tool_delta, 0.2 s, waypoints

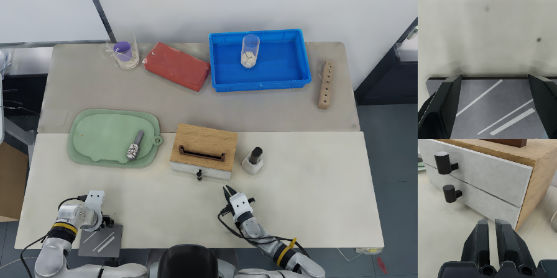R 48 1033 219, -47 26 84, 87 -1 49, 6. L -352 1073 119, 1 100 1, 100 -1 -3, 59. Camera 1085, -1 94 35, 100 1 0

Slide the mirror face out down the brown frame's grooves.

R500500500501500499499 L504499479500499500466
